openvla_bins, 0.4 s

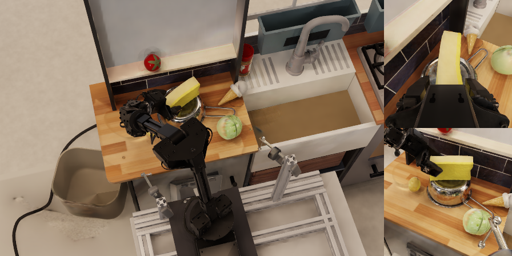R -57 -62 1432, 55 -20 81, 69 65 -31, 48. Camera 1360, 0 -43 -90

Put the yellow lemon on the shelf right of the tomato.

122 128 118 131 127 129 253
